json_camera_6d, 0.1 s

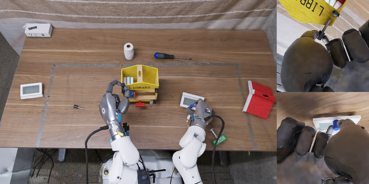R 266 71 1073, -21 -3 98, -88 44 -17, 12, tips -32 -154 229, -29 -171 229, -14 -149 134, 6 -152 126, 27 -156 120. L -62 -27 873, 46 -66 59, -88 -43 20, 12, tips -37 155 228, -37 173 227, -9 137 133, 10 139 129, 36 142 125. Camera 1037, 0 -43 -90
{"right": {"position": [0.266, 0.071, 1.073], "rotation": [0.424, 0.898, 0.120, -0.882, 0.440, -0.170], "gripper": 0.012, "thumb": [-0.032, -0.154, 0.229], "index": [-0.029, -0.171, 0.229], "middle": [-0.014, -0.149, 0.134], "ring": [0.006, -0.152, 0.126], "little": [0.027, -0.156, 0.120]}, "left": {"position": [-0.062, -0.027, 0.873], "rotation": [-0.119, 0.612, 0.782, -0.879, -0.431, 0.203], "gripper": 0.012, "thumb": [-0.037, 0.155, 0.228], "index": [-0.037, 0.173, 0.227], "middle": [-0.009, 0.137, 0.133], "ring": [0.010, 0.139, 0.129], "little": [0.036, 0.142, 0.125]}}

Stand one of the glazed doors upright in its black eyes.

{"right": {"position": [0.251, 0.075, 1.049], "rotation": [0.513, 0.846, 0.147, -0.841, 0.529, -0.109], "gripper": 0.000, "thumb": [-0.032, -0.155, 0.229], "index": [-0.028, -0.171, 0.229], "middle": [-0.014, -0.149, 0.134], "ring": [0.006, -0.152, 0.126], "little": [0.027, -0.156, 0.120]}, "left": {"position": [-0.062, -0.027, 0.873], "rotation": [-0.120, 0.611, 0.782, -0.880, -0.431, 0.202], "gripper": 0.000, "thumb": [-0.037, 0.155, 0.228], "index": [-0.037, 0.173, 0.227], "middle": [-0.009, 0.137, 0.132], "ring": [0.010, 0.139, 0.129], "little": [0.036, 0.142, 0.125]}}
